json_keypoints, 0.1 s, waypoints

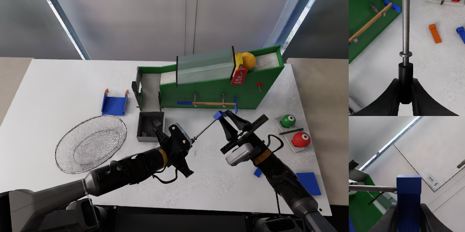R 285 -119 333, 73 67 14, 35 -55 76, 23. L 222 -10 243, 52 -54 -66, -78 -62 -9, 14. Camera 3 0 875, 46 5 -89, 6 -100 -2
{"right": {"points": [196.9, -199.1, 316.2, 277.2, -107.4, 316.9, 292.4, -131.2, 349.7]}, "left": {"points": [160.0, 55.1, 323.0, 208.8, -20.5, 241.8, 235.1, 0.6, 245.0]}}

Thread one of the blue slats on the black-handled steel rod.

{"right": {"points": [198.6, -203.1, 321.2, 280.1, -113.7, 325.0, 291.7, -131.1, 349.3]}, "left": {"points": [160.4, 54.3, 326.1, 215.0, -18.8, 247.4, 230.5, -6.4, 249.2]}}
